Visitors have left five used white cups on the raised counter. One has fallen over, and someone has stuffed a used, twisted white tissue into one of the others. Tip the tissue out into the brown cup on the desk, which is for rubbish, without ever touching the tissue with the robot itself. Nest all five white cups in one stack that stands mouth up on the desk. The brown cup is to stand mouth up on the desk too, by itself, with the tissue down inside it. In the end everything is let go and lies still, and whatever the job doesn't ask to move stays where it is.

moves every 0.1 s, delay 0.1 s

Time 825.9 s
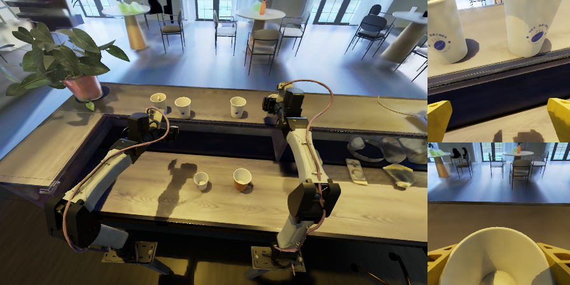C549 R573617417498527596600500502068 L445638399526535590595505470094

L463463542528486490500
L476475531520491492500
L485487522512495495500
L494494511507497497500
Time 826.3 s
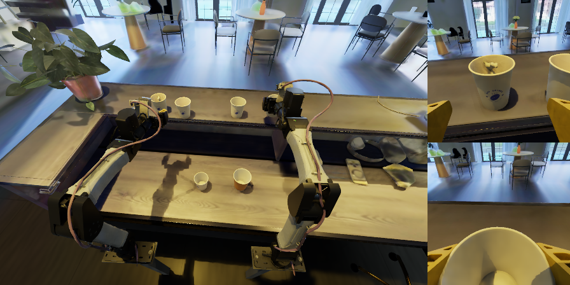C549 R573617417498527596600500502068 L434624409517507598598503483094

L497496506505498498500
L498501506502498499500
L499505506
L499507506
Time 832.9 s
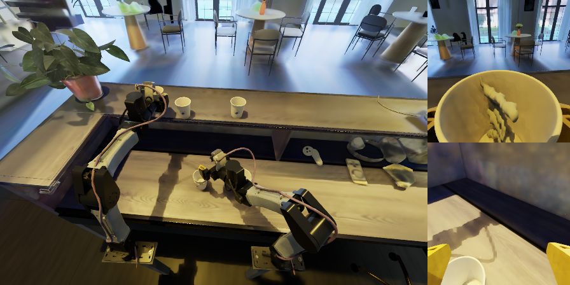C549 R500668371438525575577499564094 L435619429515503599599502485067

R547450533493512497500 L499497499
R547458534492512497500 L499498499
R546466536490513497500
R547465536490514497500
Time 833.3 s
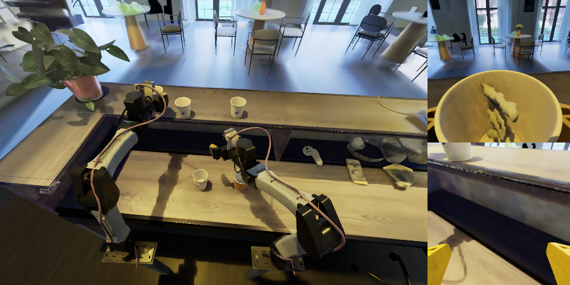C549 R515650386451527583586499551094 L435618429515502599599502485067

R548463537490514497500
R548462535492514498500
R547461533493514498500
R536462522497510500500
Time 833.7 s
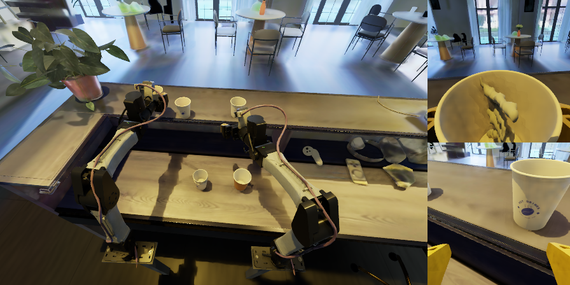C549 R528633400464528589593500537094 L435617429515502599599502485067

R525462512501507500500
R514479502500504500500
R508491500
R505500500497501500500
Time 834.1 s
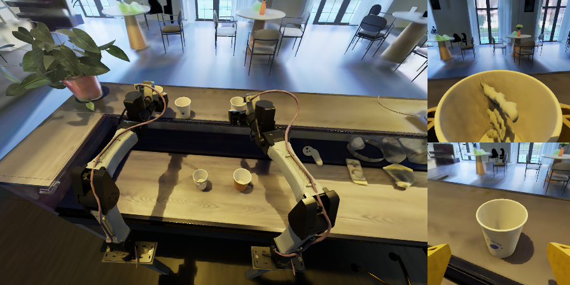C549 R535621404471525592595500530094 L435617429515502599599502485067

R505502500497501500500
R504500500
R504499501
R504498501
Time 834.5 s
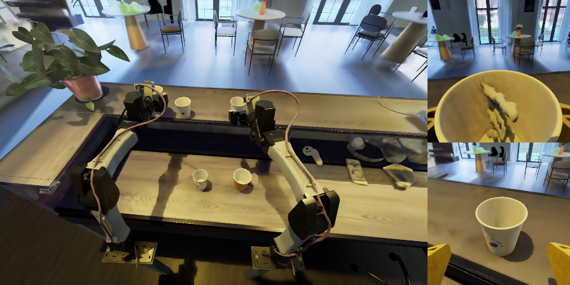C549 R535622404471527592595500530094 L435617429515502599599502485067

R504498501
R504498501
R504498501
R504498501
R504498501
R504498501
R505497512 L505505490500499506500
R505497522499502500500 L508509479500499511500
R502500531 L512514460499497517500
R498507533 L517514447499496520500
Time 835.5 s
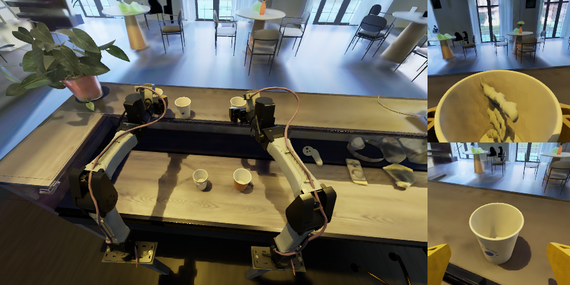C549 R536620409472527592596500529094 L435620425514505599599506486067

R495512533 L523515439500495523500
R495512532 L524518437499494524500
R496510528498500500500 L528527442498493525500
R497507524 L531534447497492526500
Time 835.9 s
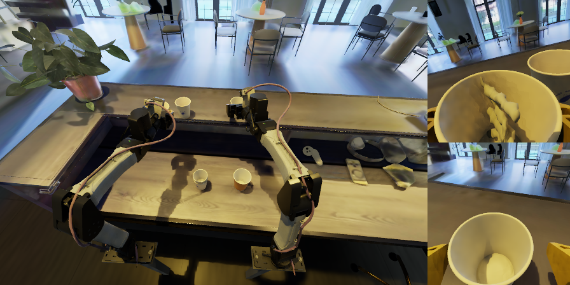C549 R533625420473529592596500529094 L445623405512508599596524487067

R499502515 L535540453496491525500
R501500507 L538541457497491524500
R502499503500500500469 L542550463496491526500
R501497502500500500469 L545557466495491527500
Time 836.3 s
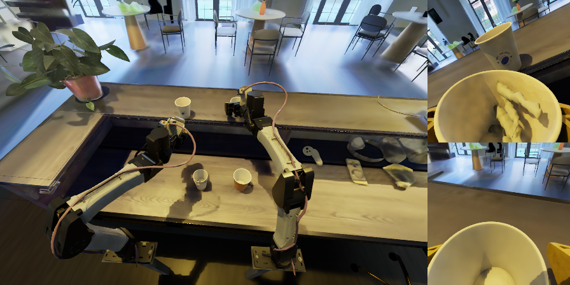C549 R532627425473529592596500529087 L462633388508514599588545486067

R501501502499500500484 L546554468495490527500
R501504502498500500500 L547553467495491528500
R502496498497500499500 L544550463495491528500
R503487495496500499500 L542545461496491527500
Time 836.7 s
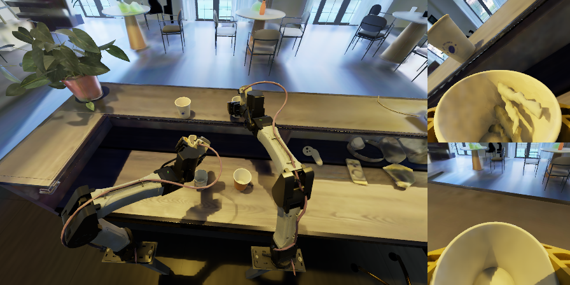C549 R532627425473530591596500528067 L481648376502521598575564485067

R501473489500500500506 L540542460498491527500
R499466484503499501500 L538546459498492528500
R498479487 L536547459499492530500
R500484488 L535546458499493532500
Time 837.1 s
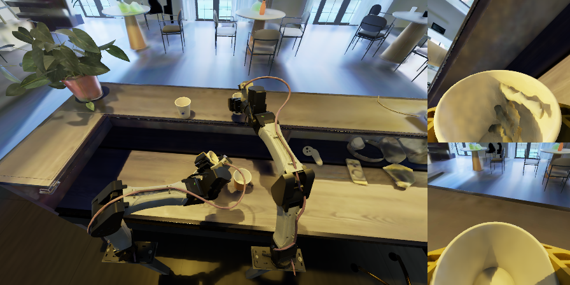C549 R532621424473530591596500528067 L499659363495524597559579483067

R501482489 L534541460500495531500
R501480490503500501500 L531537462501496530500
R501479490504500501500 L525526474501497519500
R501479490504500501500 L522516485500497508500
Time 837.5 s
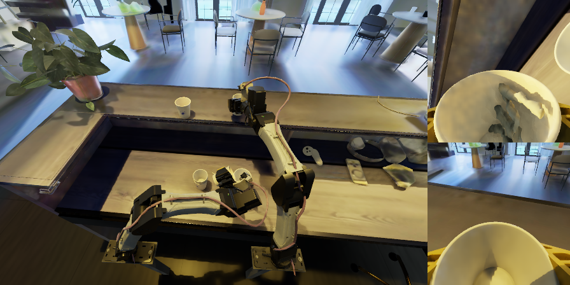C549 R533622424473531591596500528067 L518670352489526596543588481067

R501479490504500501500 L506509494500497505500
R501479490504500501500 L499505498501498505500
R501479490504500501500 L493510498501499508500
R501479490504500501500 L494512498501499509500
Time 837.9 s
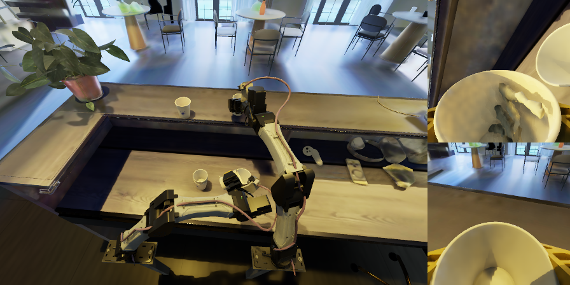C549 R533622424473531591596500528067 L523670350489527596545587481067

R501479490504500501500 L495512498501499509500
R501480491504500501500 L495512499501499509500
R500484493503500500500 L496511499501500508500
R500492496 L497511499501500508500
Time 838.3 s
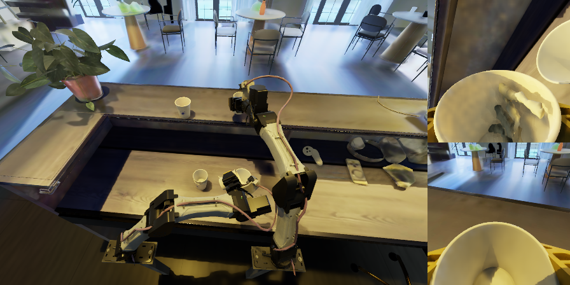C549 R533618422473529592596500528067 L522670350488527595545587481067

L497511499501500508500
R498502500 L497511499501500509500
R498503500 L497511499501500509500
R498502500 L497511499501500509500
R498502500 L497511499501500509500
R498502500 L497511499501500509500
R498502500 L497511499501500508500
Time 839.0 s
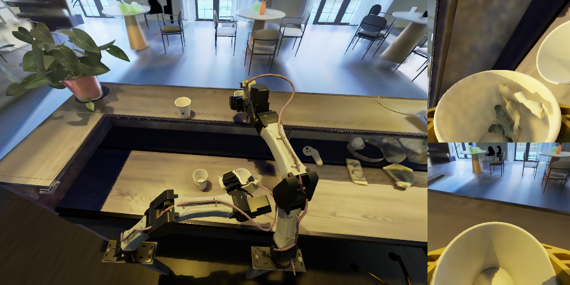C549 R533616421473528592596500528067 L522670350488527595545587481067

R498502500 L497510499501500507500
R498502501 L498506499501500505500
R499502501 L497503500502500504500
L498502500502500503500
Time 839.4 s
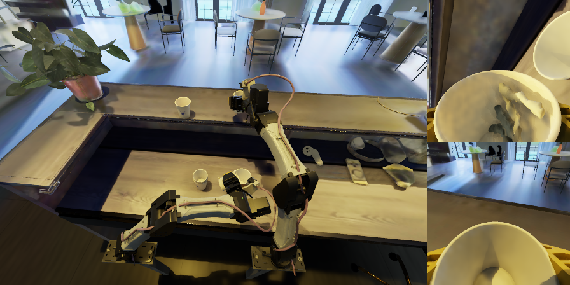C549 R533616421473528592596500528067 L522672350487527595541589480067

L498502500502499503500
hold
hold
hold
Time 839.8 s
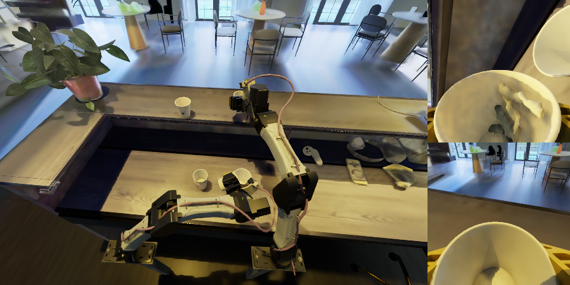C549 R533616421473528592596500528067 L521673349486527595538590480067

L500498500
L500498500
hold
R500502501
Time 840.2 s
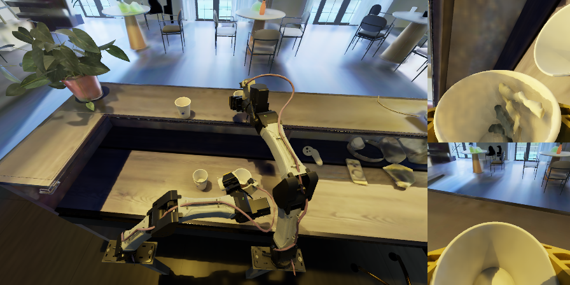C549 R533616421473528592596500528067 L521673350485526595538590481067

R500502501
R500502501 L505500512500502508500
R500502501 L510501523500505515500
R500502501 L515503529499507522500
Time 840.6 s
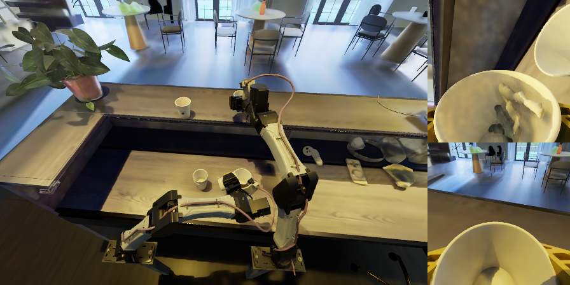C549 R533616421473528592596500528067 L522673350486526596535592481067

R499502501 L516506533498508526500
R500502501 L519498532498509526500
R500502501 L522495529498511526500
R500502501 L520496523496512531500
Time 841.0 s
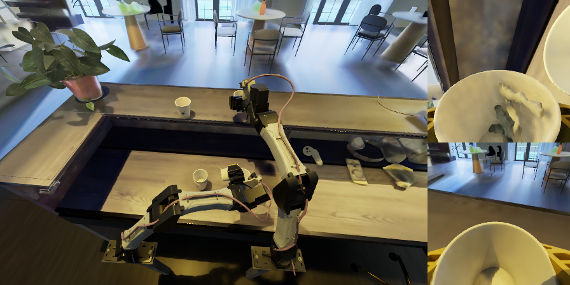C549 R533616421473528592596500528067 L525672361484523596512597479067

R500502501 L516497520495512534500
R500502501 L514500515495512537500
R500502501 L512502512494512538500
R500502501 L513504509494512539500
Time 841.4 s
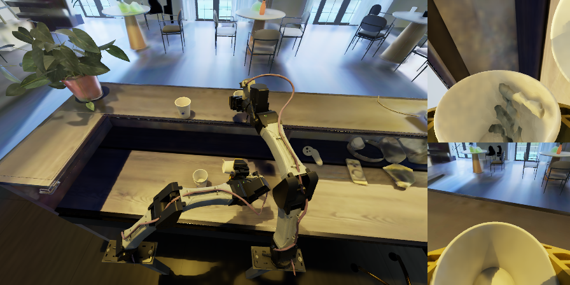C549 R533616421473528592596500528067 L527671367484522596476594475067

R500502501 L513504507493512540500
R500502501 L515505502493513540500
R500502501 L516505497493513541500
R500502501 L518505493494513542500
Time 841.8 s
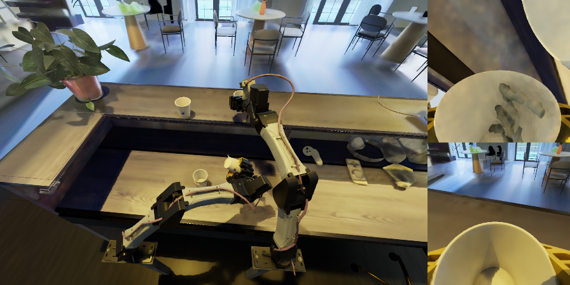C549 R533616421473528592596500528067 L531672369484521596441576473067

L519506492494513543500
R500502501 L519508492494513543500
R499502501 L517512493494512544500
L513514496495510539500
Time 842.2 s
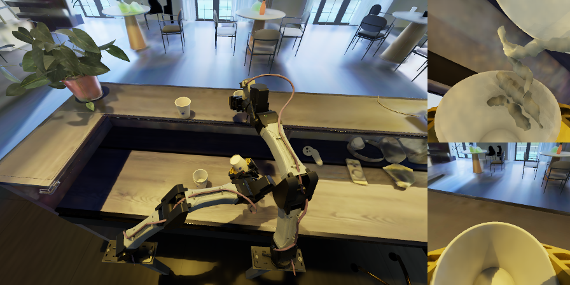C549 R533616421473528592596500528067 L537670368486521597417550477067

L510517498495508533500
L503518500495505524500
L499520501495502516500
L497520500496501512500
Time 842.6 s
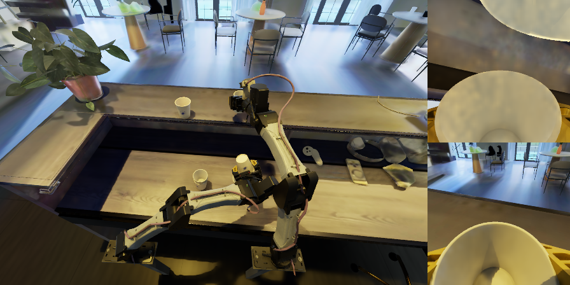C549 R533616421473528592596500528067 L541669367487520597407531481067

R500502501 L497520500496501510500
L498520500496502508500
L499521500496502508500
L499521500496502508500
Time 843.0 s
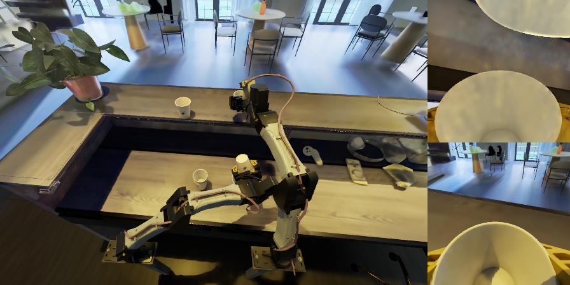C549 R533616421473528592596500528067 L540669367486520597406528481067

R500502501 L499521501496502507500
L499521501496502507500
L499521500496502507500
L499521500496502508500
L499521500496502508500
L499521500496502508500
L499521500496502508500
L499521500496502508500
L500500500500500500500
hold
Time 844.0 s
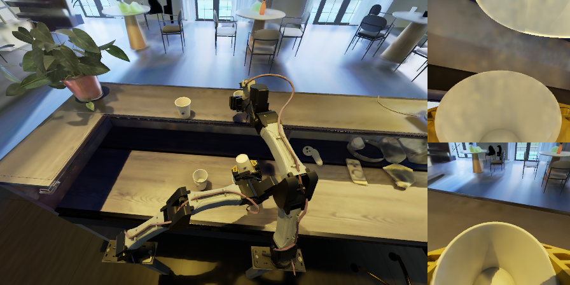C549 R533616421473528592596500528067 L540669367486519597406529481067

hold
hold
hold
hold
L500500500
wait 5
L500494500500501498500
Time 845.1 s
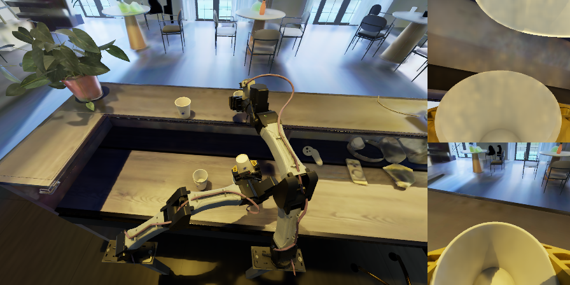C549 R533616421473528592596500528067 L540669367486519597406528481067

L501487501500502496500
L499484503500502494500
L497480504500502494500
L496480502500501494500
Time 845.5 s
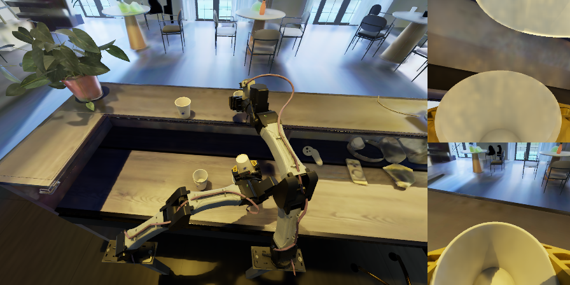C549 R533616421473528592596500528067 L540669367486519597406529481067

L496480501501501494500
L497480500501501494500
L497480501501501494500
L499481501501501494500
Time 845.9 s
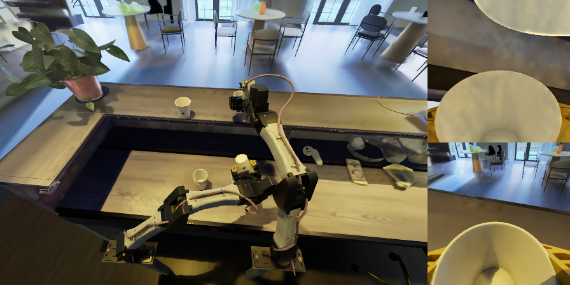C549 R533616421473528592596500528067 L539669367487519597406528482067

L499481501501500494500
L499480501501500494500
L499480501501500494500
L499480501501500494500
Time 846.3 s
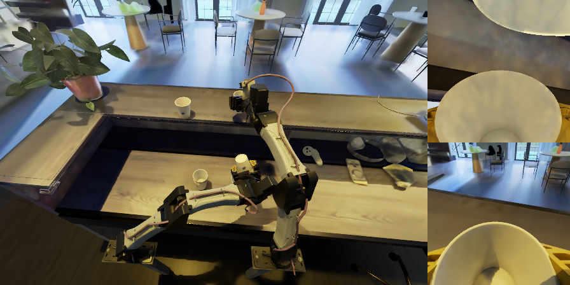C549 R533616421473528592596500528067 L539669367487520597406528482067

L500481501501500493500
L500481501502500493500
L500480501502500492500
L500481501502500492500
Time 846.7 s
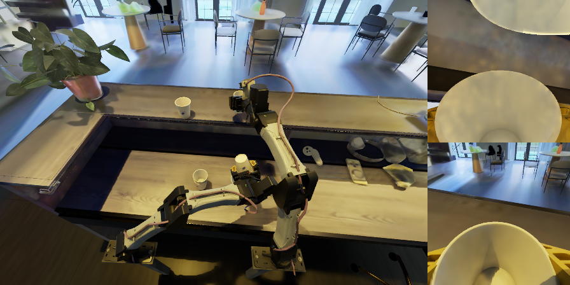C549 R533616421473528592596500528067 L539669367487520597405527482067

L500481501502500492500
L500481501502500492500
L501473502502500490500
L503465504502501489500
L503462504502501489500
L503459504502500489500
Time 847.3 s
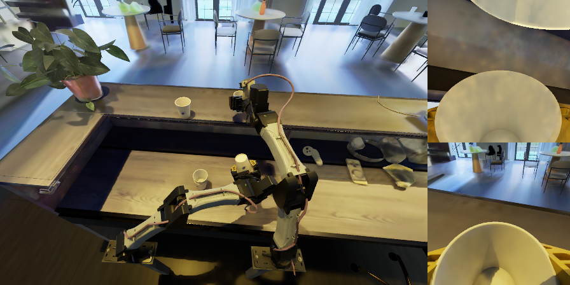C549 R533616421473528592596500528067 L539668367487520597405527482067

L502466501502500492500
L502475498502500495500
L502488498501500497500
L502490498501500497500
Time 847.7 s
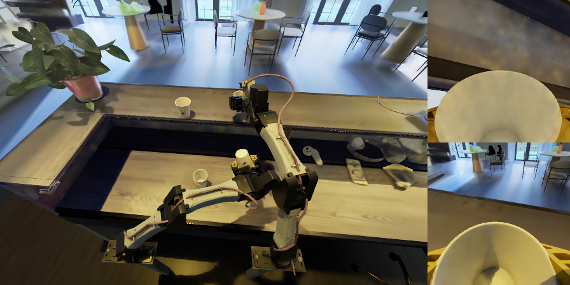C549 R533616421473528592596500528067 L539662368487520597406530482067

L503488498502500495500
L503487498502500493500
L503486498502500493500
L503486499502500493500
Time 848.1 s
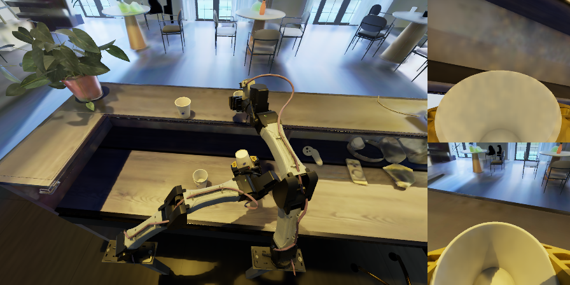C549 R533617421473528592596500528067 L539662368487520597405527482067

L503486499502500492500
L504485498503500492500
L504485498503500492500
L504486499503500492500
L504485499503500492500
L504486499503500492500
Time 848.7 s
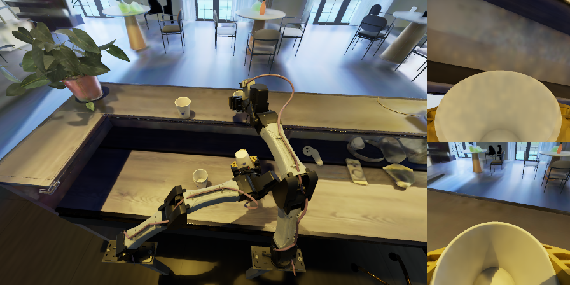C549 R533617421473528592596500528067 L539663368487520597405526482067

L504486498502500492500
L503486498502500492500
L499476490503497476500
L500476491503497476500
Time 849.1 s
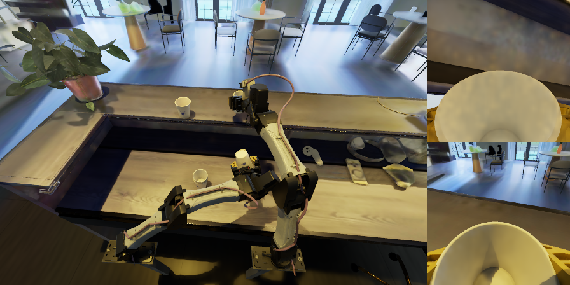C549 R533617421473528592596500528067 L539663368487521597406527481067

L500476493503498478500
L502476494503499483500
L502477494503500487500
L502477494503500488500
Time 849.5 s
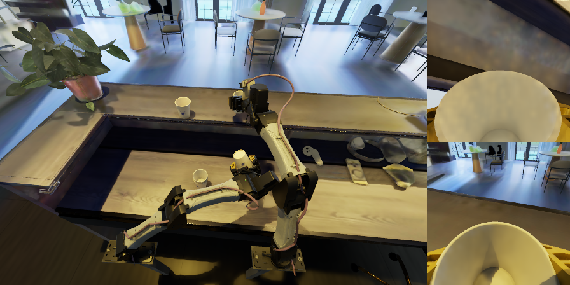C549 R533617421473528592596500528067 L537662368486521597409536479067

L503477494503500489500
L503477494503501489500
L503477494503501490500
L503476494503501489500
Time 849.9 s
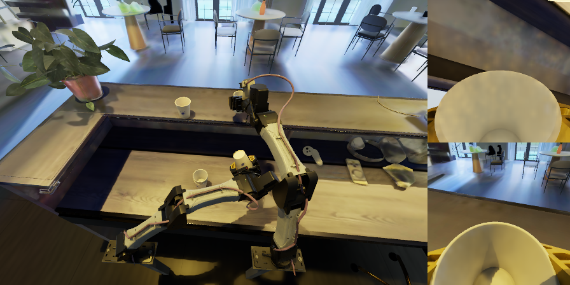C549 R533617421473528592596500528067 L537663368486521597410537478067

L503473494503501489500
L503472494503501489500
L503472495503501489500
L503472495503501489500
L500500500500500500500
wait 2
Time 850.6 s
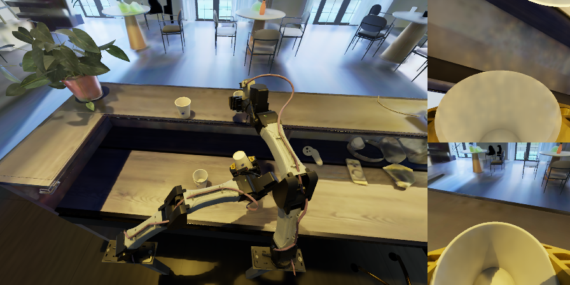C549 R533617421473528592596500528067 L537664368485522597409535478067

L503496498
L504495498501501496500
L503494499501500496500
L503494499501500496500
L503493499501500495500
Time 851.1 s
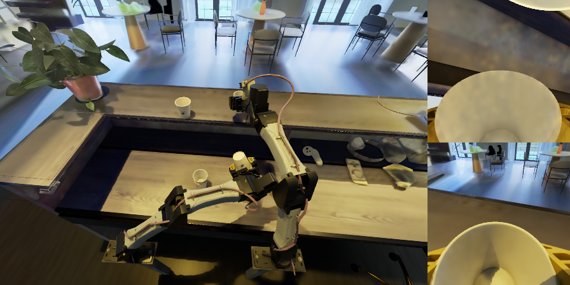C549 R533617421473528592596500528067 L537665367485522596408532478067

L502493500501500496500
L501494501501500497500
L500495501
L501495500
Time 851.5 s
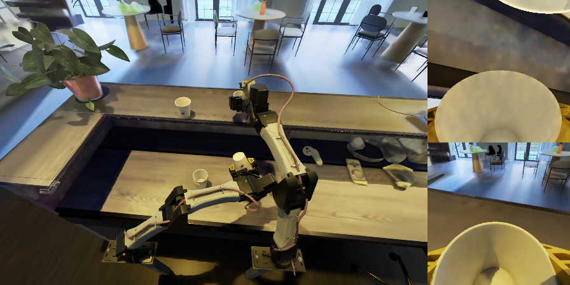C549 R533617421473528592596500528067 L537666367484522596408531478067

L501494500501500497500
L502488500501500495500
L502488500501500495500
L502488501502500494500
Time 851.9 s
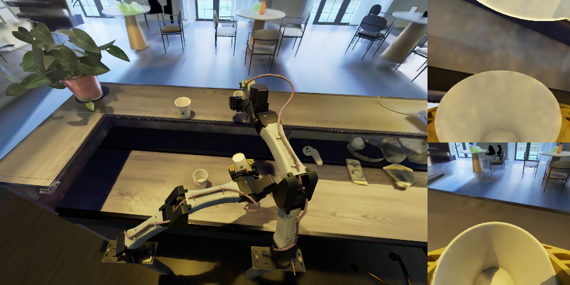C549 R533617421473528592596500528067 L536668367484523596407528478067

L503489501502500494500
L503489501502500494500
L502488500502500494500
L503489500502500494500
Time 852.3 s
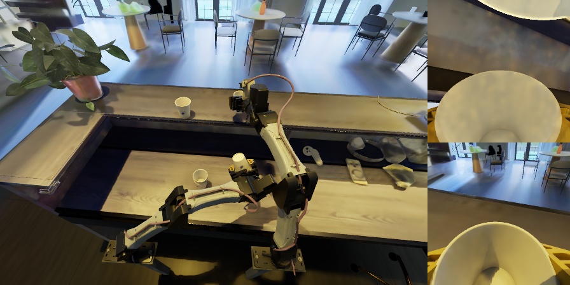C549 R533617421473528592596500528067 L536668367484523596407528478067

L503489501501500494500
L503489500501500494500
L503488500502500494500
L503489501502500494500
L503490501502500494500
L503490501502500494500
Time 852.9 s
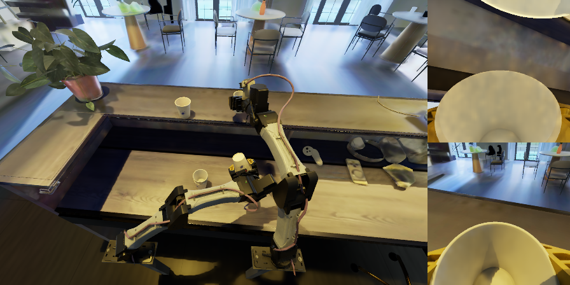C549 R533617421473528592596500528067 L536667367484523596407529478067

L502490500502500494500
L502490500501500495500
L502490500501500495500
L502488500502500494500
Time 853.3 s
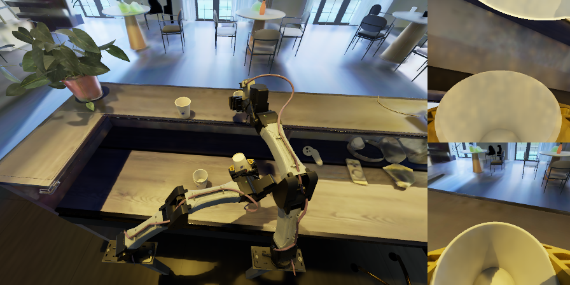C549 R533617421473528592596500528067 L536668367484523596407528478067

L503488501502500494500
L503488501502500494500
L502488500502500494500
L502488500502500494500
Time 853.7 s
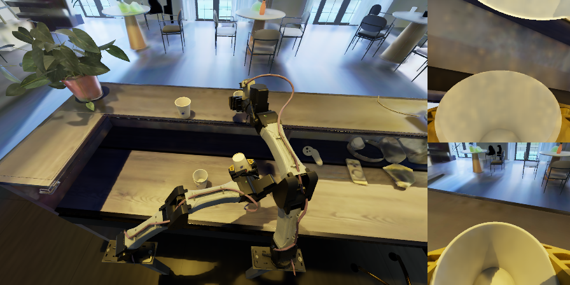C549 R533617421473528592596500528067 L536668367484523596407528478067

L502488501502500494500
L502488501502500494500
L502488500502500494500
L502488501502500494500
L502488501502500494500
L502488500502500494500
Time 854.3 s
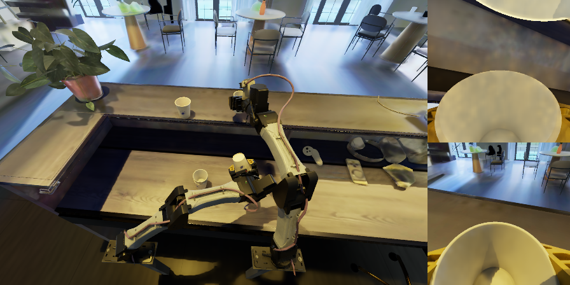C549 R533617421473528592596500528067 L536668367484523596407528478067

L502487500502500494500
L502487500502500494500
L502487500502500494500
L502487500502500494500
L502487500502500494500
L501488500501500494500
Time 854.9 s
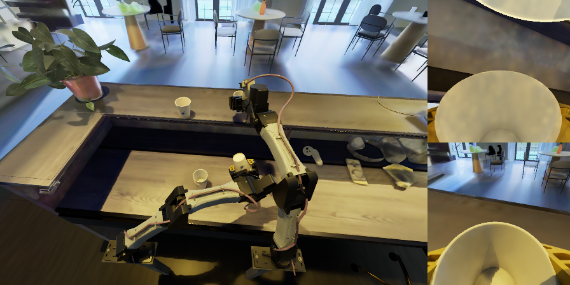C549 R533617421473528592596500528067 L537668367484523596407529478067

L500488500501500495500
L499489500501500496500
L499489500501500497500
L499489500501500497500
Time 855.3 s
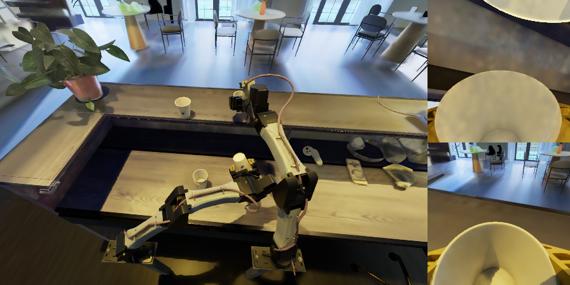C549 R533617421473528592596500528067 L537668368485522596407531478067

L499488500501500497500
L499488500501500497500
L498477491501501480500
L496466482502502463500
